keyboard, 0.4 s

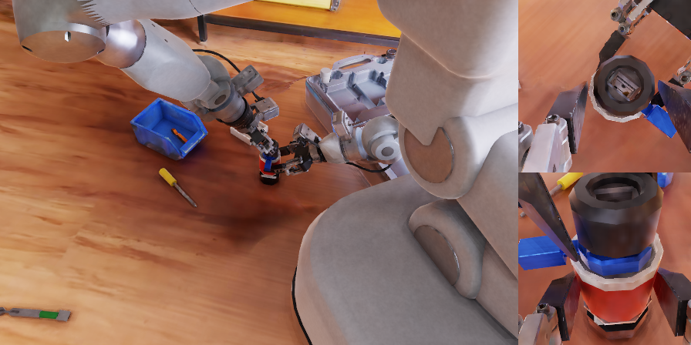R 28 807 742, -85 49 20, 23 0 97, 52. L 28 752 740, 44 87 25, 49 0 -87, 53. Camera 867, 0 75 66, 100 0 0

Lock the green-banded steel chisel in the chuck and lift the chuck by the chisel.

R> x41 L> a5 r12 s3
